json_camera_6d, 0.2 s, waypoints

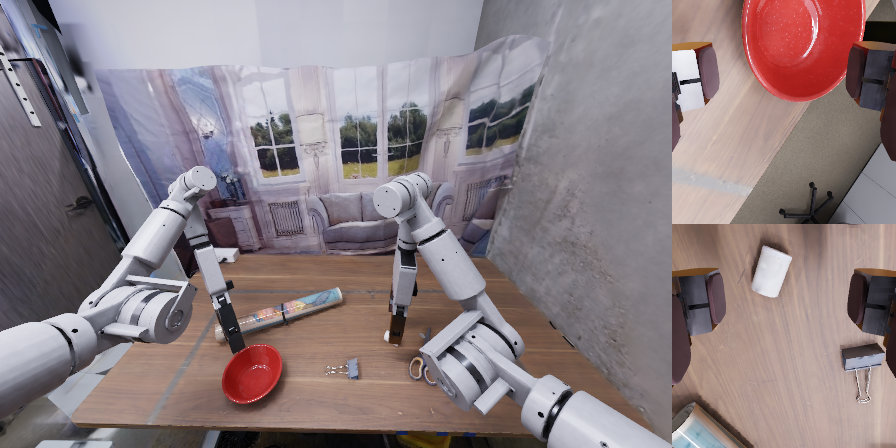R 182 312 716, 0 88 47, -24 46 -86, 101. L -293 335 657, 30 95 5, 52 -12 -84, 102. Base. Camera 717, 0 -89 -46
{"right": {"position": [0.182, 0.312, 0.716], "rotation": [0.971, 0.109, -0.213, -0.239, 0.457, -0.857], "gripper": 0.101}, "left": {"position": [-0.293, 0.335, 0.657], "rotation": [0.799, -0.280, 0.532, 0.522, -0.119, -0.845], "gripper": 0.102}, "base": [0.000, 0.000, 0.000]}

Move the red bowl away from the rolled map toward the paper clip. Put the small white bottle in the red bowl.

{"right": {"position": [0.182, 0.311, 0.716], "rotation": [0.971, 0.109, -0.213, -0.239, 0.457, -0.857], "gripper": 0.101}, "left": {"position": [-0.293, 0.335, 0.657], "rotation": [0.799, -0.279, 0.533, 0.522, -0.119, -0.845], "gripper": 0.102}, "base": [0.010, 0.001, 0.002]}
